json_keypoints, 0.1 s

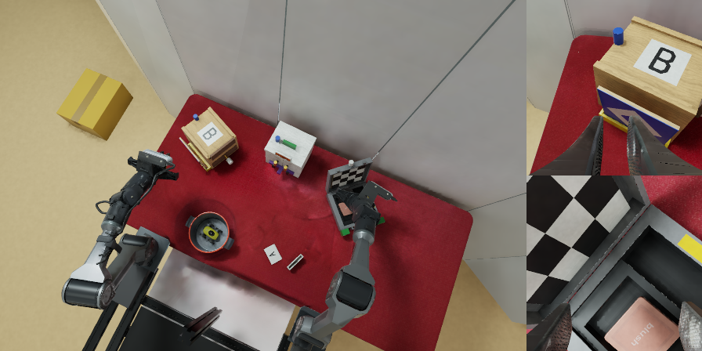R 465 -282 94, 46 11 -88, -10 -98 -17, 66. L 291 351 237, 82 10 -56, 11 -99 -1, 15. Camera 99 -110 1290, 24 13 -96, 42 -91 -1
{"right": {"points": [410.0, -295.1, 199.3, 469.5, -240.2, 100.8, 461.1, -324.4, 86.3]}, "left": {"points": [192.1, 339.2, 304.1, 292.7, 333.9, 236.6, 288.9, 368.2, 237.1]}}

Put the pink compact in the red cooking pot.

{"right": {"points": [410.8, -284.7, 202.3, 471.3, -241.7, 98.6, 446.7, -323.2, 86.2]}, "left": {"points": [191.0, 337.2, 302.8, 290.4, 329.5, 233.8, 287.3, 363.6, 234.0]}}
